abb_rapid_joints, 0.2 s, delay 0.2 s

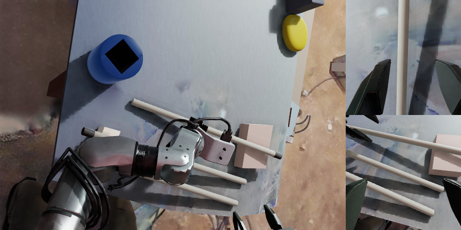R joints 10 -37 -68 -49 16 73 84, 173 -273 153, 74 35 -58, 40 -91 -4, 82. L joints -79 6 -52 6 -5 72 -39, 304 -122 64, 29 -52 -81, -95 -7 -29, 48. Camera 182 279 789, 17 -41 -90, 33 -84 44
T_ROB_R: MoveAbsJ [9.9,-37.0,-67.8,-48.6,15.8,73.1,84.4], vmax, fine, tool0;
T_ROB_R: g_MoveTo 81.8;
T_ROB_L: MoveAbsJ [-78.6,6.3,-52.3,6.2,-5.2,71.8,-38.7], vmax, fine, tool0;
T_ROB_L: g_MoveTo 48.4;

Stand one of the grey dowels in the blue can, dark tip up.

T_ROB_L: MoveAbsJ [-80.1,6.1,-52.3,6.5,-4.7,71.5,-38.2], vmax, fine, tool0;
T_ROB_L: g_MoveTo 47.9;
